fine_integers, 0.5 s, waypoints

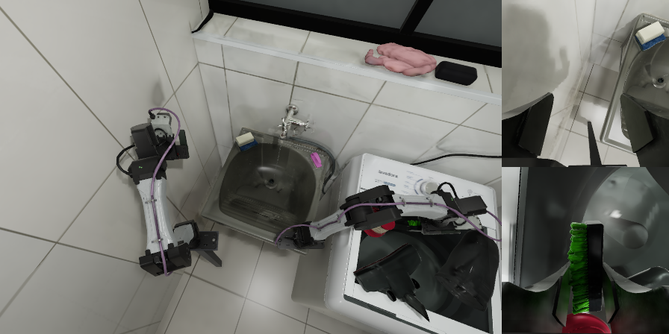R 27 -684 149, -4 -53 -85, -99 11 -2, 36. L 278 270 318, 85 -2 -53, -1 -100 1, 87. Camera -192 -15 985, 50 0 -87, 0 -100 0
2660,-68425,14906,17940,-20052,5299,3640,27835,27044,31849,27396,-101,15087,8700

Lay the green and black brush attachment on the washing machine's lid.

3148,-69602,13281,18007,-20010,5570,0,27836,27038,31872,27389,-114,15097,8700
